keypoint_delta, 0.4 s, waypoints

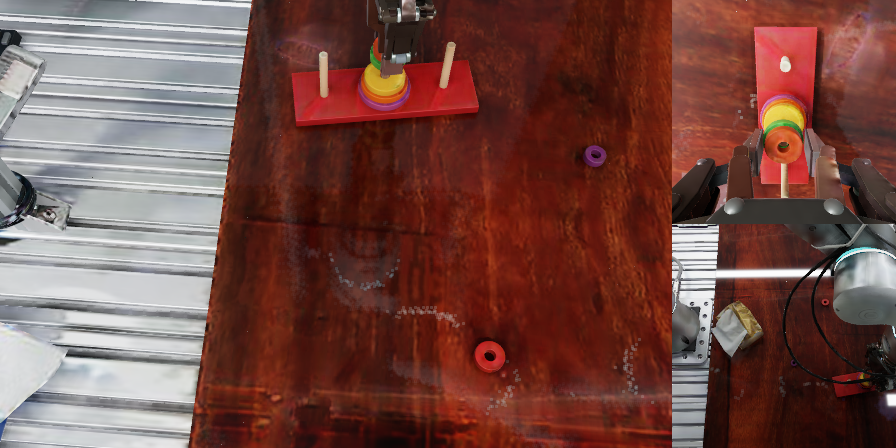R 51 481 429, 1 100 0, -10 0 99, 35. Camera 557, 0 89 45, 100 -1 0

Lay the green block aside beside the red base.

R584421510493501535500501466
